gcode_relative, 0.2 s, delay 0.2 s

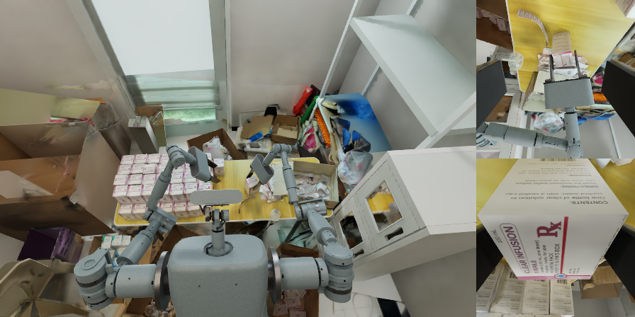R 576 -176 96, -17 38 -91, -92 -39 1, 80. L 507 29 342, 10 -52 -85, 98 18 1, 82. Camera -117 -45 1415, 55 -3 -83, -5 -100 1

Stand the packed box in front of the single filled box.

T1 G91 G1 X-1.1 Y0.0 Z-1.1 A0.0 B0.0 C0.0 S70.9
